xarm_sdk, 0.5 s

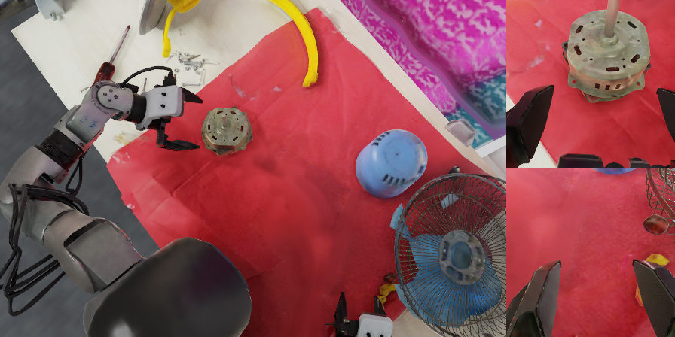R 237 -160 58, 63 57 -52, 64 -76 -6, 51. L 232 265 74, 57 -58 -59, -71 -71 1, 81. Camera 123 -13 949, 15 16 -98, 74 -67 0
right.set_servo_cartesian([236.5, -160.3, 57.8, -173.6, -58.3, 34.7])
right.set_gripper_position(531)
left.set_servo_cartesian([231.5, 264.9, 74.5, 179.2, -54.0, -44.4])
left.set_gripper_position(843)

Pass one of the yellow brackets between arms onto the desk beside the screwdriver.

right.set_servo_cartesian([243.4, -210.0, 34.3, -178.5, -56.2, 28.6])
right.set_gripper_position(518)
left.set_servo_cartesian([231.3, 265.2, 76.4, 179.3, -54.1, -44.5])
left.set_gripper_position(850)
